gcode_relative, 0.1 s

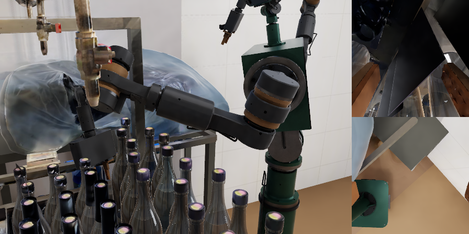R 327 -492 449, 37 3 -93, 2 -100 -2, 72. L 544 316 78, -25 7 -97, -29 -96 1, 42. Base. Head 34 40. Camera -1 1135 606, 32 -89 -31, -94 -34 0

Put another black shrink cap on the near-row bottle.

T2 G91 G1 X0.0 Y0.0 Z0.0 A0.0 B0.0 C0.0 S29.5
